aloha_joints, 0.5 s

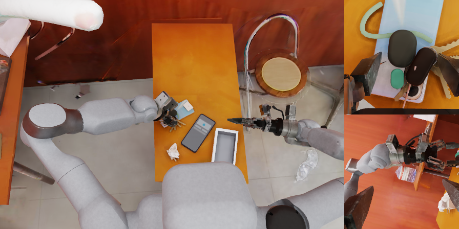R joints -147 -20 65 89 123 -13 -75, 392 -171 186, 17 98 7, 34 0 -94, 87. L joints -39 -55 98 -103 -100 29 -11, 481 55 16, 26 -33 -91, -79 -61 0, 68. Camera -11 52 1273, 37 0 -93, -3 -100 -1
[-0.679, -0.960, 1.713, -1.801, -1.747, 0.504, -0.193, 0.77, -2.560, -0.352, 1.137, 1.562, 2.146, -0.227, -1.302, 0.99]

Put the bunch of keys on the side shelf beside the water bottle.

[-0.689, -0.972, 1.736, -1.796, -1.757, 0.484, -0.186, 0.77, -2.560, -0.352, 1.137, 1.562, 2.146, -0.227, -1.302, 1.00]
